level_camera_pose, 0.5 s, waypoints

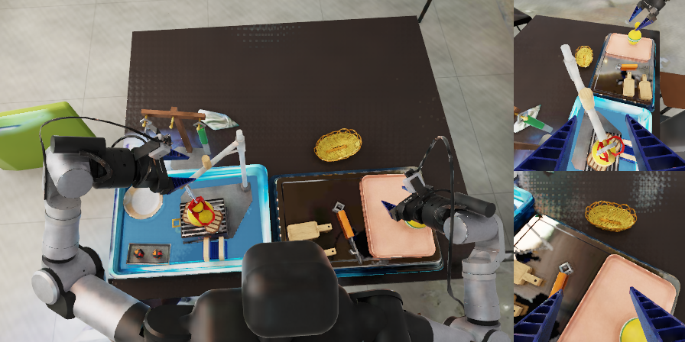R 401 1112 383, -39 71 58, 83 0 56, 80. L -177 881 375, 77 58 26, 32 0 -95, 59. Camera 1356, -1 92 38, 100 1 0
R600778346461571558583500556080 L456720344577558526532500405059

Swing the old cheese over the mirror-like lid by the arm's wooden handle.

L452718349578556528533500406058
